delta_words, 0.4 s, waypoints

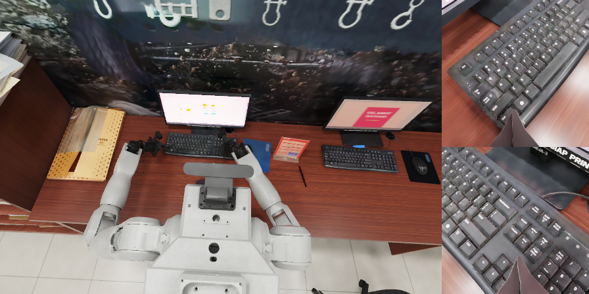R 28 1257 737, -47 69 55, 77 2 63, 0. L -307 1242 726, 61 65 46, 60 1 -80, 0. Camera 1331, 2 86 50, 100 -2 0

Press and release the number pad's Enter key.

R right 78 down 1 near 25 tipnear 1 cw 7 tipright 1 L right 2 up 20 near 12 cw 1 tipright 1
